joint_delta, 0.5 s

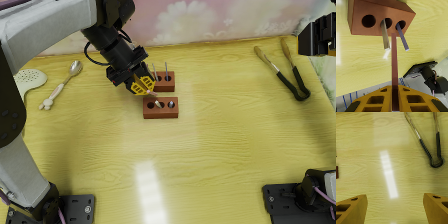R joints 3 71 83 -78 -6 6, 258 -278 266, 40 12 -91, 0 -99 -13, 59. L joints -26 108 88 -75 38 -43, 254 70 146, -33 -52 -79, 39 -84 38, 6. Camera -44 45 634, 43 -4 -90, -5 -100 2

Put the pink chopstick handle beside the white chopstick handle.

R500500500500500500501 L525546517448522447494
